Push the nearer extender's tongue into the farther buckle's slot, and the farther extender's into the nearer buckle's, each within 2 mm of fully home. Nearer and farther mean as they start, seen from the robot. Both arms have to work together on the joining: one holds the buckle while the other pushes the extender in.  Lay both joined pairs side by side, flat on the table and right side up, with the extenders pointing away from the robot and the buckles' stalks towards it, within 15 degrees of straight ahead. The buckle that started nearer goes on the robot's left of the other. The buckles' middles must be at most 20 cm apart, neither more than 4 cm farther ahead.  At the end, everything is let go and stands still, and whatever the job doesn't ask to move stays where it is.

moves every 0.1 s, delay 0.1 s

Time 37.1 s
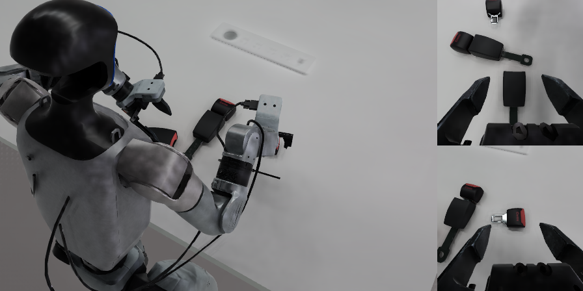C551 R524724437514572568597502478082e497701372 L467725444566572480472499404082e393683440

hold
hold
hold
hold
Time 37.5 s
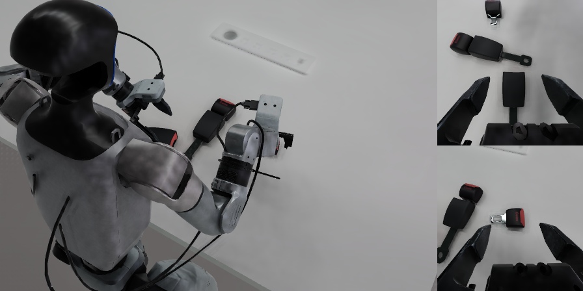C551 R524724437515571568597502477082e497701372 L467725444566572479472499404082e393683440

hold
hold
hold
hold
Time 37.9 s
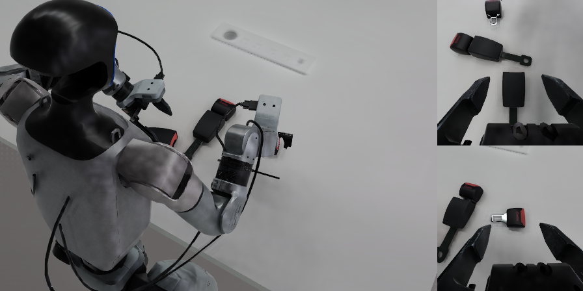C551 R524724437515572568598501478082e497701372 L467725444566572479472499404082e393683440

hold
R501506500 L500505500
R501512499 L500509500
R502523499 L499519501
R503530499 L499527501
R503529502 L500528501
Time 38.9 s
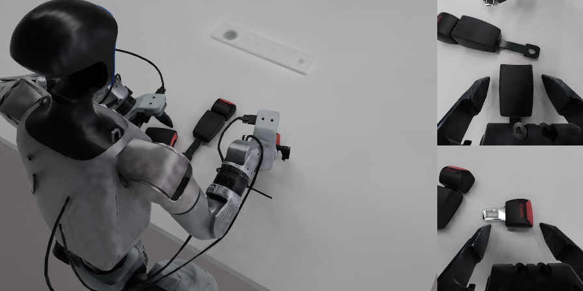C551 R524737439515571569598501478082e494702372 L466736444567572480472499404082e395688438

R510502529 L500505499500500501460
R517502527 L500502499500500501460
R521503523 L500501500500500500460
R520504516 L500501500500500500460
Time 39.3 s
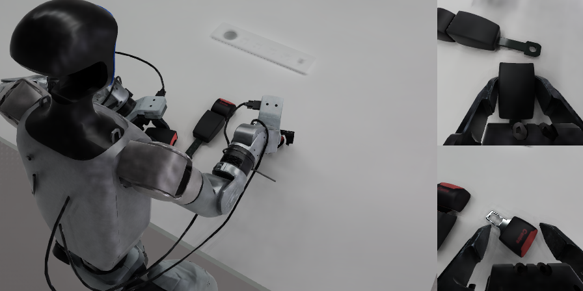C551 R528736450516571569598500478082e496698382 L466737444566572480472499404051e395689437

R518504510 L500501500500500500460
R510502505
R504499503
R497495500
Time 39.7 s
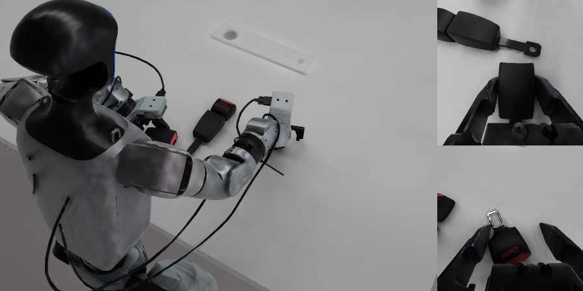C551 R534738453516572567597499478082e500694387 L467737444566572479472499404051e395689437

R494491499
R491488496501498501500
R488487495501494501500
R489485491501487501500
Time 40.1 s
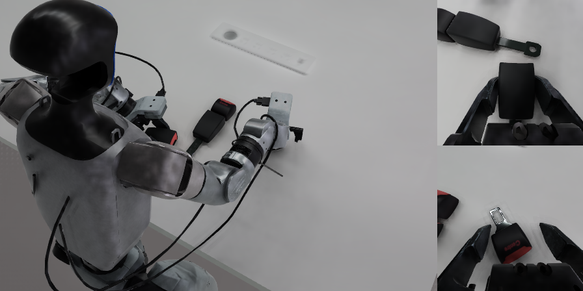C551 R532737451515572567598499478082e500695384 L467737444566572479472499404051e395689437

R489484489501482501500
R490486492501484501500
R489489496501488501500
R493493500501493501500
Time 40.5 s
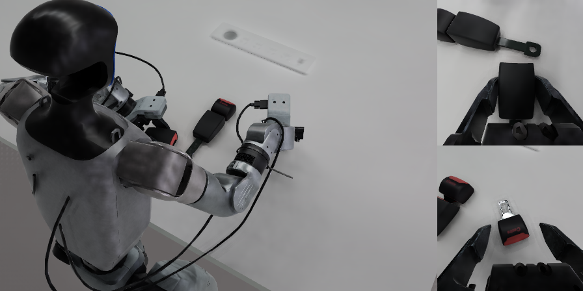C551 R530733446504573569600499495082e502696379 L467737444567572479471499404051e395689437

R496495501501497501500
R499497501
R500497502
R500498501
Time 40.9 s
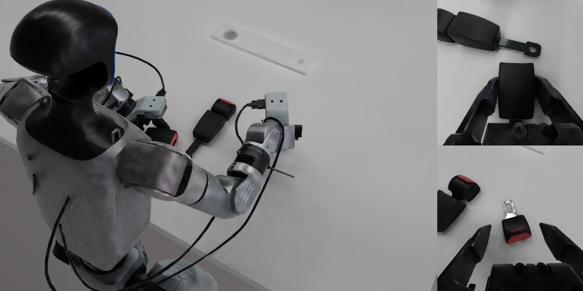C551 R528732446501573569600499499082e503695378 L467737444567572479472499404051e395689437

R500498501
R500498501
R500498501
R501498501
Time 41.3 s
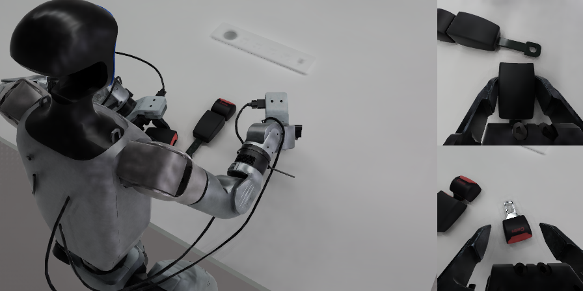C551 R528732446501572569600500499082e503695378 L467737444567572479472499404051e395689437

hold
hold
hold
hold
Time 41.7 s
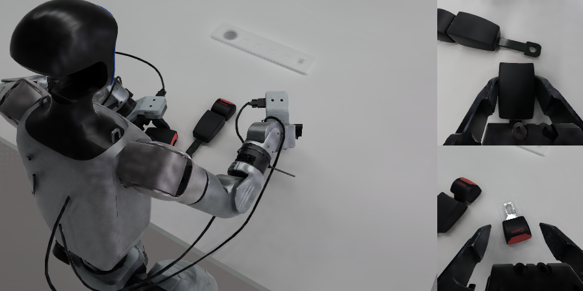C551 R528731447501572569600500499082e503695378 L467737444567572479472499404051e395689437

hold
R498507499500498500500
R497514498500496500500
R497516499501496500500
R497517499
R497511500500499500460
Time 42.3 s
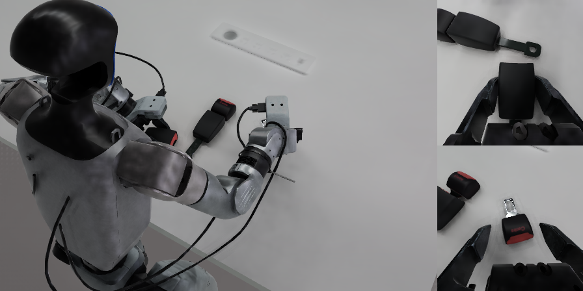C551 R528735446499572570600500501082e503695378 L467737444567572479472499404051e395689437

R497506500500499500460
R497503500500499500460
R496503500500499500460
R497503500499499500460
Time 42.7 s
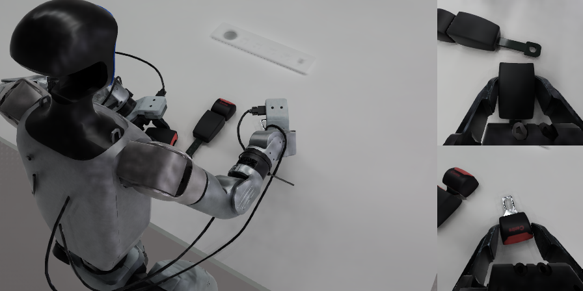C551 R528736446499571570600500502053e503696378 L467737444567572479472499404051e395689437

R497503499499499500460
R496496499 L500493500
R497489499 L500486499
R494483496500497500490 L509477497500504500490
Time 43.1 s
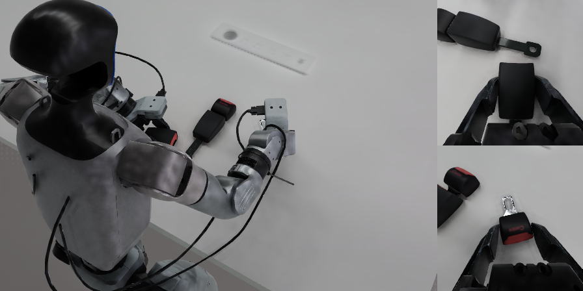C551 R527736446498572569600500502053e503696378 L466737444566573480472499404051e396689438

R494479495501495499490 L521467494499509498490
R483480487501485499490 L539464488499516495490
R473482481501476500490 L545471481498521496490
R462483472501467500490 L538480484498518497490
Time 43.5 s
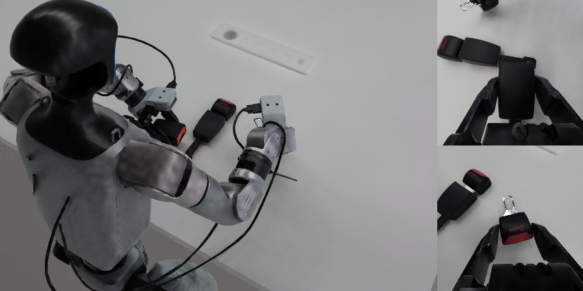C551 R524731442491573568599501513053e504695373 L474729441563573473461499408051e401687442

R453482469503461500490 L525488492500512498490
R453482469503462500490 L512492497500506498490
R456483472504464500490 L508491499501504497490
R468486481503474500490 L505490501501502497490
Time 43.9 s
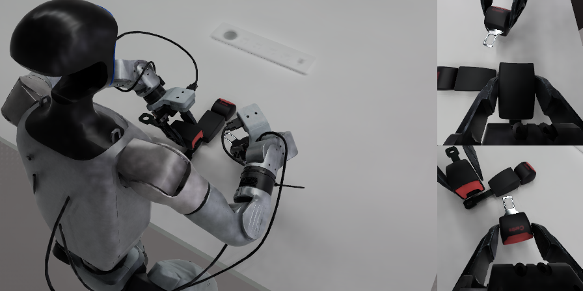C551 R509727430463573558585502553053e507694363 L481727438559572464450497413051e410686444

R479490487503482500490 L506489501501502496490
R490494494502491500490 L506489501501502496490
R498496497501497500490 L506489501501502496490
R501497500 L505491501501502497490
